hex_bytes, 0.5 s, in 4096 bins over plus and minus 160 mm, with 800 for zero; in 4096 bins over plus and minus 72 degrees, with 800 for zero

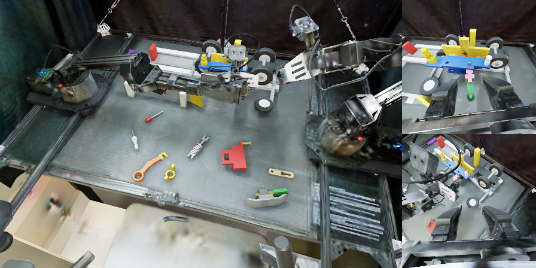R 233 492 576, -38 70 60, 86 3 50, 43. L 99 590 674, 4 47 88, 100 -2 -4, 48. Camera 708, -1 81 59, 100 1 0

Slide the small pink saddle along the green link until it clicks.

7FD7FA7FF8057FE7FA4267F87E07857E780880C301
